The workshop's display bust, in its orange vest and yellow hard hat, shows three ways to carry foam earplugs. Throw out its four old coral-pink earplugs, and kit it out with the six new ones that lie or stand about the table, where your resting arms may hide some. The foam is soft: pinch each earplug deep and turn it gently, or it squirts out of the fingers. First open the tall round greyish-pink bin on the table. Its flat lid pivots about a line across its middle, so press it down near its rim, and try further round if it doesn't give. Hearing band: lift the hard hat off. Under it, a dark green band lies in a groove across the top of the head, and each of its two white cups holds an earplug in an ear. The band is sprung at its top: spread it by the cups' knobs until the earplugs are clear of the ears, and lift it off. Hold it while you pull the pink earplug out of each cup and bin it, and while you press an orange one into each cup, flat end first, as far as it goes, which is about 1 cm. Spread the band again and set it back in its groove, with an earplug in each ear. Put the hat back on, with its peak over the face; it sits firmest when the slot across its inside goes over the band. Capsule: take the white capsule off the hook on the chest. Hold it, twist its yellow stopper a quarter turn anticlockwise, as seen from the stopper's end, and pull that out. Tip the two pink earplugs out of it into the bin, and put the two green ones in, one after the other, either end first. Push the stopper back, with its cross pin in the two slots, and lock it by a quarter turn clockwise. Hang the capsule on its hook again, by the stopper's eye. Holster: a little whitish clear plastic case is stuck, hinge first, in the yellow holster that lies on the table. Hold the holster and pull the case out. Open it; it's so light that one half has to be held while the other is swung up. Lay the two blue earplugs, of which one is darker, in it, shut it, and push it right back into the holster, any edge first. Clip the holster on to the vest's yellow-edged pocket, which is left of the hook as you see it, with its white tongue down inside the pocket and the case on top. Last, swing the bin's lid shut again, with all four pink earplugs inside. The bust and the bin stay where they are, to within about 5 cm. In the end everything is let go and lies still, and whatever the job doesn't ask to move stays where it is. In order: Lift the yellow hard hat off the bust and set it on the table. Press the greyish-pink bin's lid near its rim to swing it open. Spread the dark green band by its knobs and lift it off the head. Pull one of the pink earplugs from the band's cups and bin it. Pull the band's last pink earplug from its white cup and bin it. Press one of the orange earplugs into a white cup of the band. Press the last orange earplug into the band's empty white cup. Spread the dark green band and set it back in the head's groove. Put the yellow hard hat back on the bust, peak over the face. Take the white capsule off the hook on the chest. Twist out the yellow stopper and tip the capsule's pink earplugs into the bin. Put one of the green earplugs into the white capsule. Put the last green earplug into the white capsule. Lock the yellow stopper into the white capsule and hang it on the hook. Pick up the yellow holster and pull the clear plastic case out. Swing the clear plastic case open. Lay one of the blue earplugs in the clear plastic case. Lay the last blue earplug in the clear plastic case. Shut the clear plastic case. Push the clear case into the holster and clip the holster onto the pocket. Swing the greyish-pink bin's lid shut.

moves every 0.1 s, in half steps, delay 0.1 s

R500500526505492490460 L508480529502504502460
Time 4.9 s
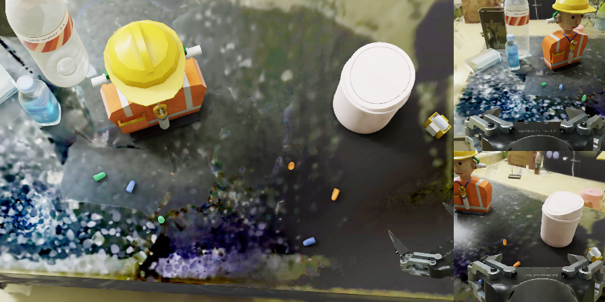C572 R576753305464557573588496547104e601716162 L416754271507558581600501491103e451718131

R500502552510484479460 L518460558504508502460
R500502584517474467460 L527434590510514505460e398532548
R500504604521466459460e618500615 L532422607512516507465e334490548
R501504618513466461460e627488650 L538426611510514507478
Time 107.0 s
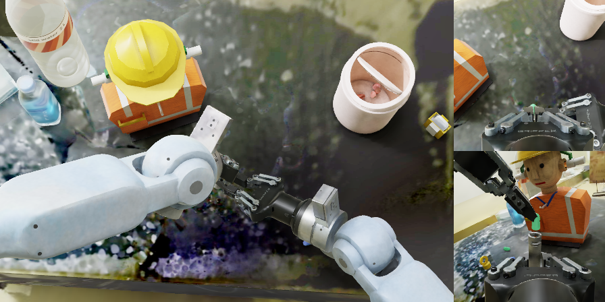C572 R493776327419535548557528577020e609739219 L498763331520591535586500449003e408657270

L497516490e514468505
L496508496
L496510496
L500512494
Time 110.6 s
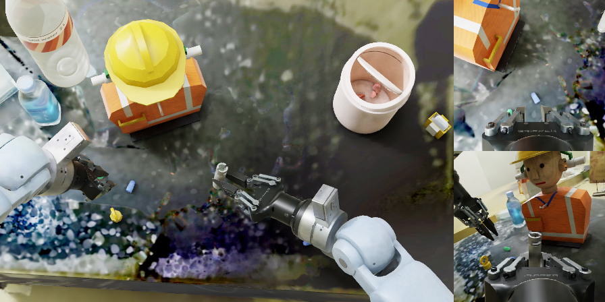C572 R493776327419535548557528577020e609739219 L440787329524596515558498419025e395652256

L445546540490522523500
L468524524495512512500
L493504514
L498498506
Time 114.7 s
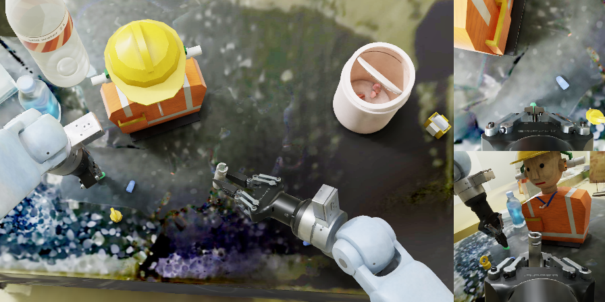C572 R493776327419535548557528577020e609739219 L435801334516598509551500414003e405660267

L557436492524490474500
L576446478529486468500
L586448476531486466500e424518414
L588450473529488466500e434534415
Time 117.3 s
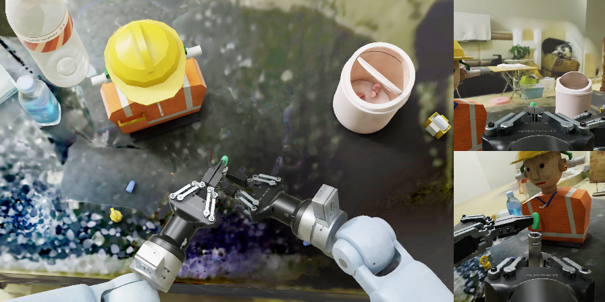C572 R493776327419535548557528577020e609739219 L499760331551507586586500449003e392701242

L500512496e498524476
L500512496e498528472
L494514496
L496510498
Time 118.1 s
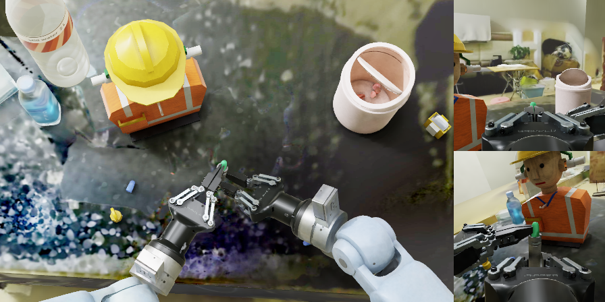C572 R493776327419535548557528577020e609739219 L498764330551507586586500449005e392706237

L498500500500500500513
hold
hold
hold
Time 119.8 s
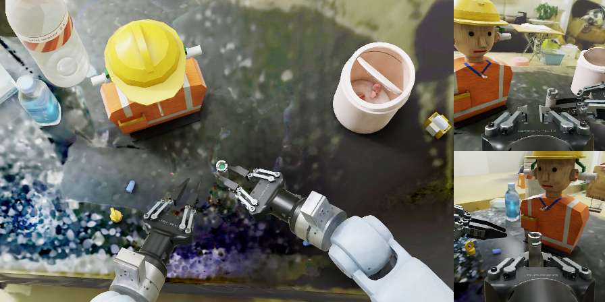C572 R495775330426540554555491583020e614737224 L481770322532544584595485472020e383697226

R497482508536490473490 L439518487446472502500
R497484510536490473490 L438516491446472502500e496488502
R497486510534492471490 L434516495448470502500e503496510
R499486510534492471490 L432520495448470502500
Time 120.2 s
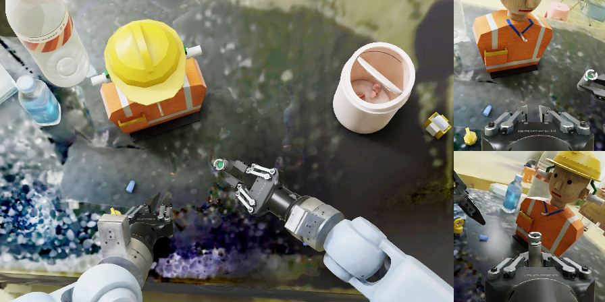C572 R495774333430541559546461580020e617734228 L469776317517574565598480498020e382693227

R497484508534490473490 L430524499448470504500
R501488508536490471490e507492515 L428522503448470504500
R501488508536492471490e505494514 L428526503448470504500
R499490508534492473490 L423526504448470504500e528506552
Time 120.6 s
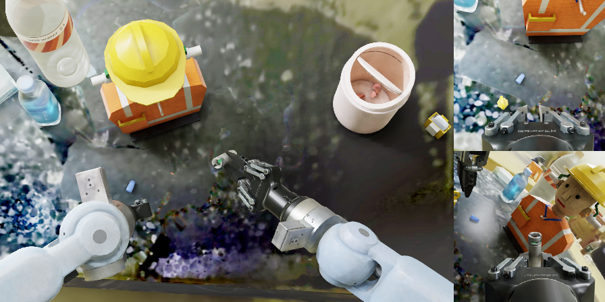C572 R496771335436539566529432568020e619732233 L456783313505595530596486526020e384692234

R499488510534490471490 L436522503458474505500e527506546
R501490510534492471490 L447520506468478504500
R501490510532494472490 L472512502482488503500
R502494506528492476490 L484506505496496504500
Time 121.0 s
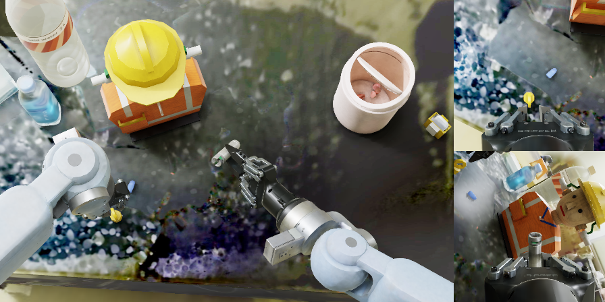C572 R497769338440534573506411546020e620730237 L444787312501600501590499544020e389692243

R502496504515496487490
Re496506494 Le500488506
Re495508492 Le500488506
hold
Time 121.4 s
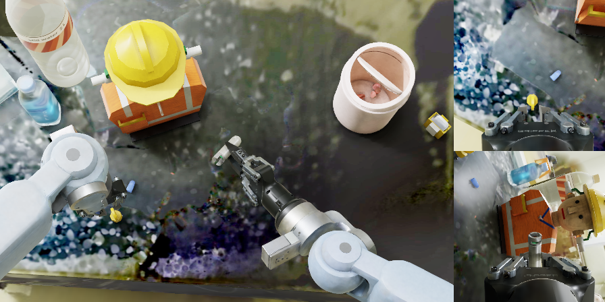C572 R497769339441532574500408540020e620729238 L444787312500600501590499544020e389691244

hold
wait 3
L502516500
L502528498
L503534492
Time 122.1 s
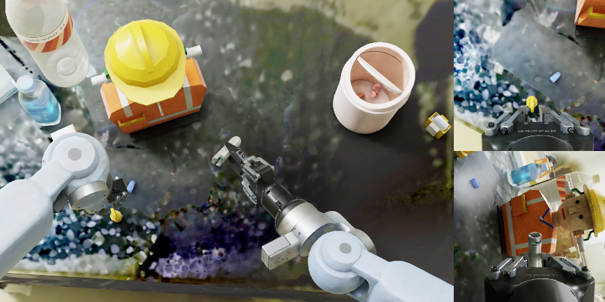C572 R497769339441532574500408540020e620729238 L444788313500600501590499544020e389691244

L500524494
L500518496
L500516498
L500518498
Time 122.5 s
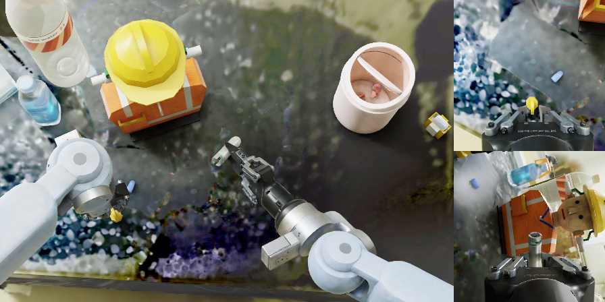C572 R497769339441532574500408540020e620729238 L444793312500600501590499544020e390693245

L500516498e502494506
L498514498e502494506
L496512500
L498512500
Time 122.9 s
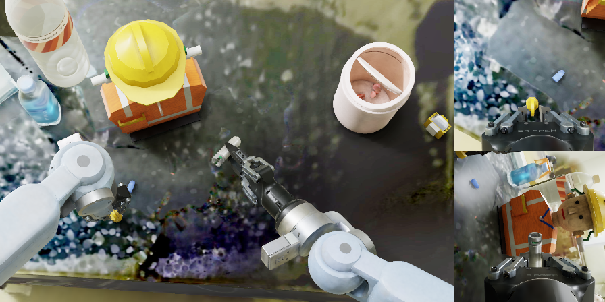C572 R497769339441532574500408540020e620729238 L444796312500600501590499544020e390693245

L500508498500502500480
L500506496498502500480
L500502498498500500489
hold
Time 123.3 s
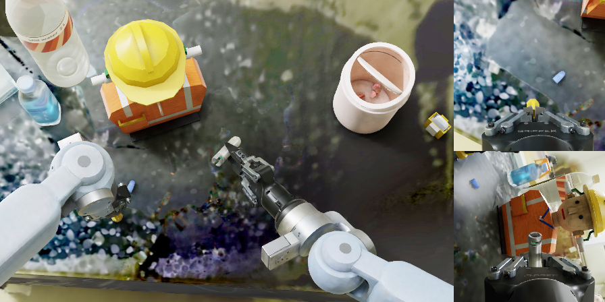C572 R497769339441532574500408540020e620729238 L444797312500600501590499544005e391693245

hold
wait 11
L502476498502500498496
L506448498504500496496
L525434512519494483496
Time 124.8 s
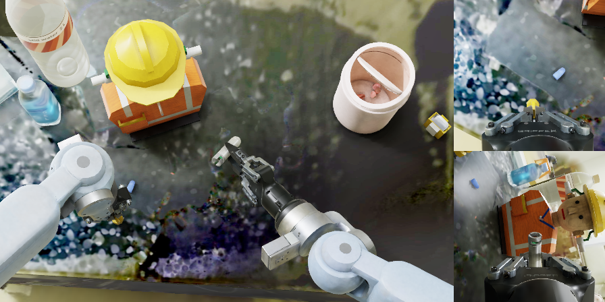C572 R497769339441532574500408540020e620729238 L445793310502600500590499544005e388692242

L548434522532490472496
L559440513537490465496
L571442509541490459496
L568444507541488459496e470512399
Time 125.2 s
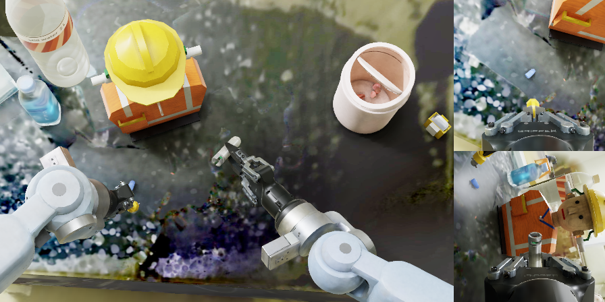C572 R497769339441532574500408540020e620729238 L457781315525593528581464547005e382690229

L572444503541490459496e479516406
L572444503541488459496
L570446501539488459496
L570448501539490459496
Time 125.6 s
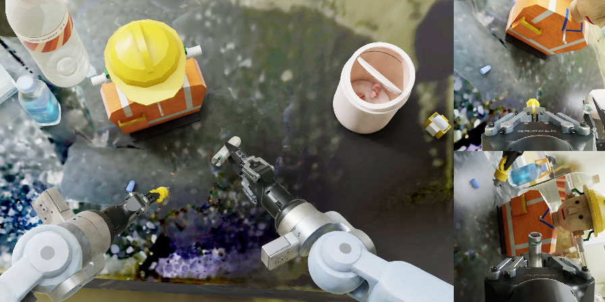C572 R497769339441532574500408540020e620729238 L470771317544572553563433539005e378692214

L566448503539488461496
L560460503533490466496
L558470504526492470496
L544490521517496483496e524554506
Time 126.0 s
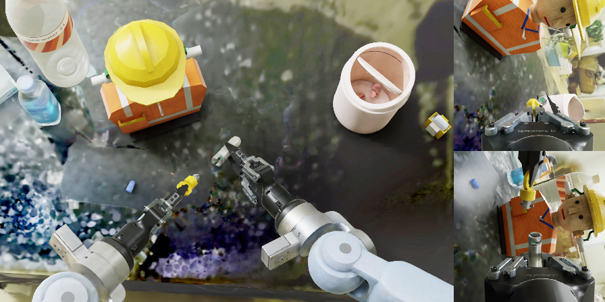C572 R497769339441532574500408540020e620729238 L485759319555537574535409519005e379698208

L534510533506498494496e525552518
L514502527
L501494512
L495494508
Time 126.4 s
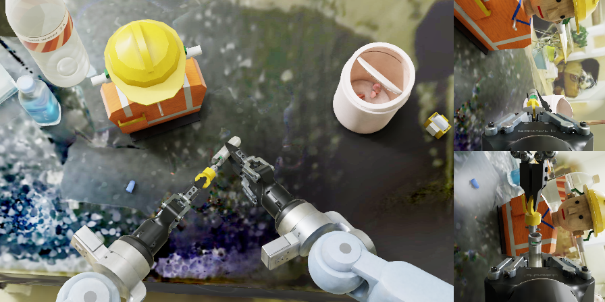C572 R497769339441532574500408540020e620729238 L490761322556534575533407518005e383705210

L495494508
L496494506
L498492506
L498492506
L498492506
L498492506
L498492506
L498494504
L498494504
L500496502
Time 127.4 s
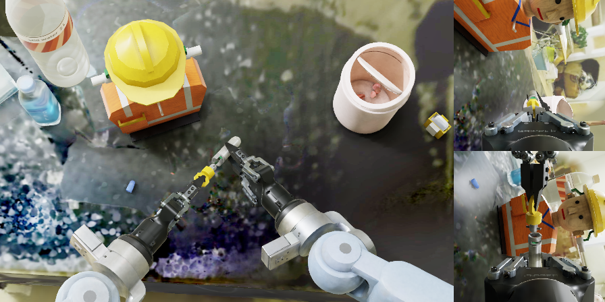C572 R497769339441532574500408540020e620729238 L489761323556534576533407518005e383705210

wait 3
L502500504
L505500510502496500496
L507504513
L511508509
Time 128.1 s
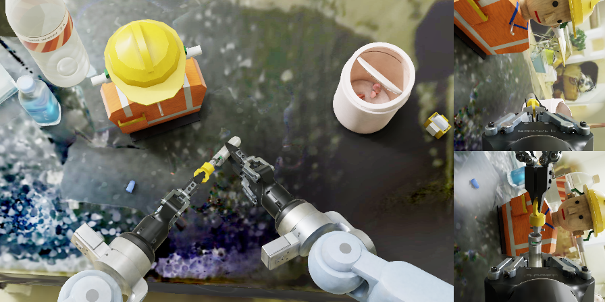C572 R497769339441532574500408540020e620729238 L490760325554533577533407517005e383706211

L505510508
L505510508
R494498496 L505510510
R492496493 L507512511
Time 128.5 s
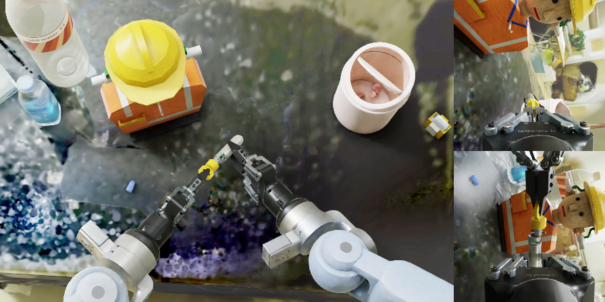C572 R499769340442533575500408540020e620729238 L492761326554533577532407517005e384707212

R489494491 L503510508
R485494489 L500508506
R483494487 L498508504
R483492487 L498508504516510525496
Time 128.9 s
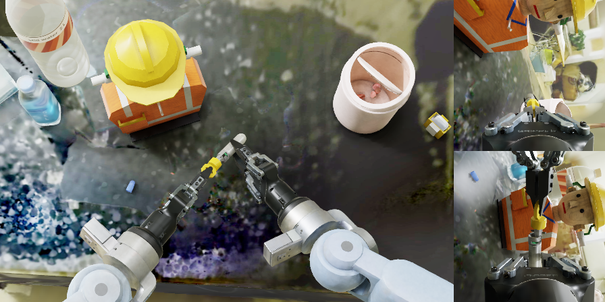C572 R500770341443533575499408540020e620729238 L493761327555533577532407516005e385708214

R483492487 L498508504534522549496
R481492487500494502490 L498508502538524555496
R481492487500494502490 L498508502536524557496
R481492487500494504490 L498506502536524555496e499496508
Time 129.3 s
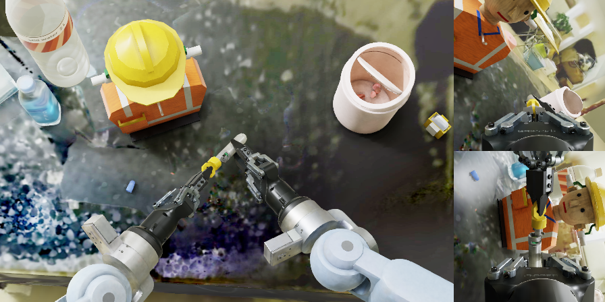C572 R500770341443534575499408540020e620729238 L492762328555532577563423487005e384706216

R481492485502494504490 L498508500538524555496e500498504
R481492485500496504490 L498508500538522555496
R481494485 L500512498536522555496
R481492487 L500510500536522555496
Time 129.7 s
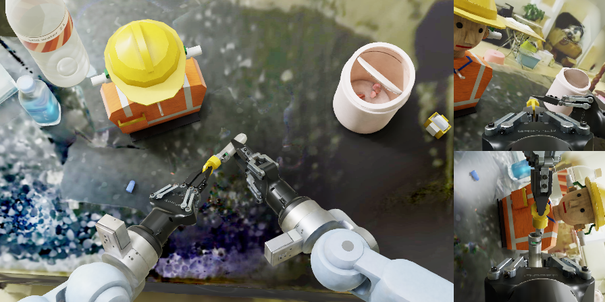C572 R500770341443533575499408540020e620729238 L492761328555532577582463456005e384704218

R481490487 L500510500536524557496
R481490487500496504490 L498510498536524557496
R479490486502494504490 L498510498536524557496e500498504
R479490486502494504490 L498510498520514532496e502504496
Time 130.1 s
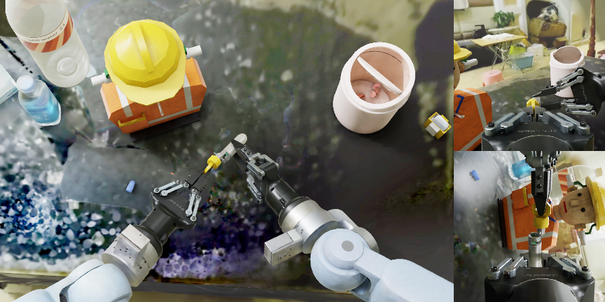C572 R500770341443533575499408540020e620729238 L492761328556532577575521437005e383701221

R479490486 L498512498502502506496
R481490487 L498512498498500502514
R481490487 L498512498498500502514
R485492489 L500510498498500500512
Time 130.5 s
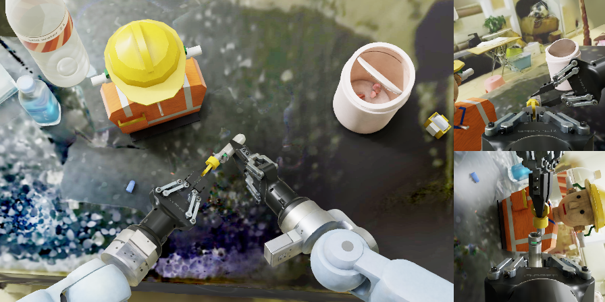C572 R499770340442533575499408540020e620729238 L492762328555533577573524437009e383701221

R485492487 L500506500498500500505
R485494487 L500506502
R485494489 L502504500
R485492489 L502504498
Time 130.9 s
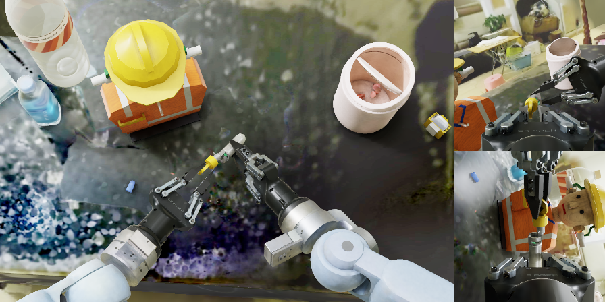C572 R499769340442533575499408540020e620729238 L491762328555533577574524437018e383701221

R485492489 L504504498
R485494489 L504504498
R485494489 L504504498
R485492489 L504504498
R485492489 L504504498
R485494489 L504504498
R485492489 L504504498
R485492489 L504504498
R485494489 L504504498
R485494489 L504504498
R485492489 L504504498
R485492489 L504504498
R485494489 L504504498
R485494489 L504504498
R485492489 L504504498498500500482
R485492489 L504504498498500500482
R485494489 L504502498500500500486
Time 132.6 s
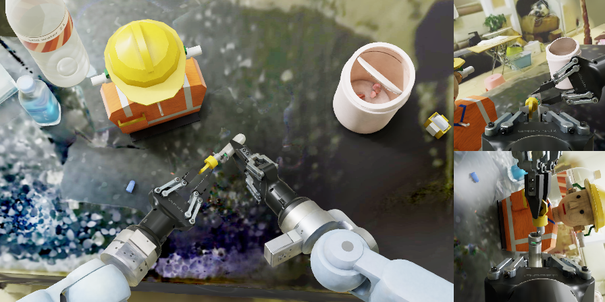C572 R499769340442533575499408540020e620729238 L491762328555533577574524437015e383701221

R485494489 L504502498500500500486
R485494489 L502502498500500500486
R485494489 L502502500
R485494489
R485494489
R485494489
R485494489
R485494489
R485494489
R485494489
R485494489
R485494489
R485494489
R485494489
R485494489
R485494489 L497500492
R485494489 L489496483
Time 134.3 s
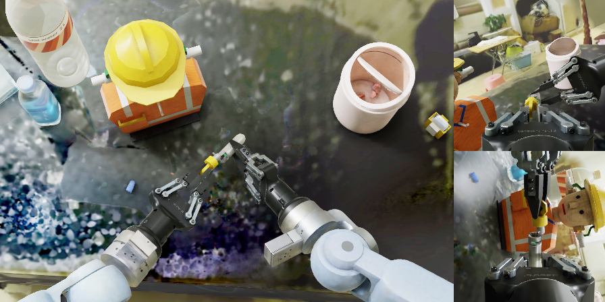C572 R499769340442532575499408539020e620729238 L491762327555533577574524437014e383701220

R487496491 L486492479498500498490
R496498496 L488492479496500498490
R504500502 L493496485485496487495
R510502507 L499500492476490476500
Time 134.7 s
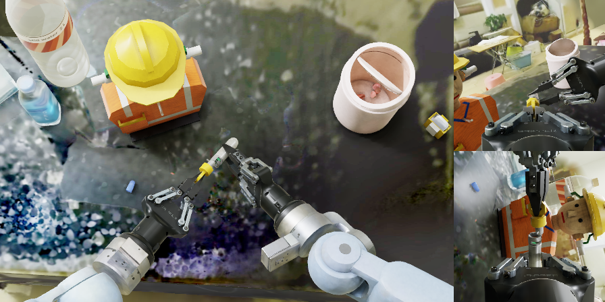C572 R496768338439532573500408540020e620729238 L489761324555534576575520437005e381698217

R509504509 L500498498472488470500
R509504509 L502498496467486465496
R510504507 L500498500467484463496
R509504509 L502498498467486463496e501514482
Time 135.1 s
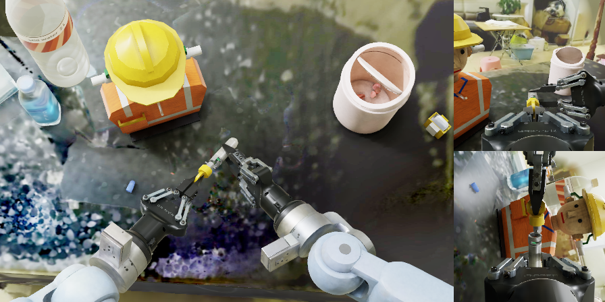C572 R496768338439531573500408540020e620729238 L489761324556538574582487444005e381698215

R509504509 L500500498467486465496e502514480
R509504509 L496500500467484465496
R511506509 L496500500467486465496
R512506507 L496502500465486465496
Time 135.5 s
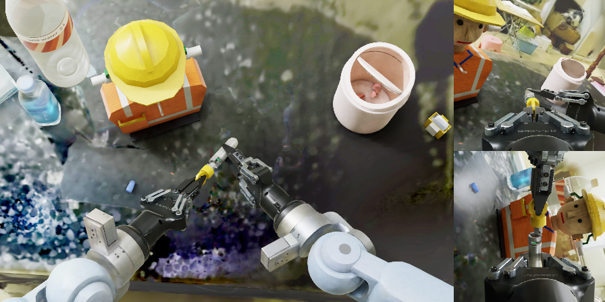C572 R496768338439531573500408540020e620729238 L490760323560541569577448463005e381700213

R510504507 L496502500465484465496
R510504507 L498500500467486463496
R510504507 L496502500467486463496
R510504507 L492504501467484465496e505516484
